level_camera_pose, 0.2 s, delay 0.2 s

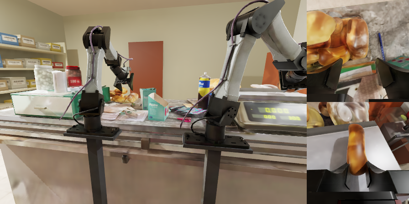R 649 91 673, 50 32 80, 86 -17 -48, 30. L -195 135 1024, 33 70 63, 93 -12 -36, 87. Camera 243, 0 22 97, 100 0 0
R662523418550532580586483452030 L451534506533570563593488464087

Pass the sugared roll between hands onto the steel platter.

R665517418554527580584475452024 L452536509534569564593487465087
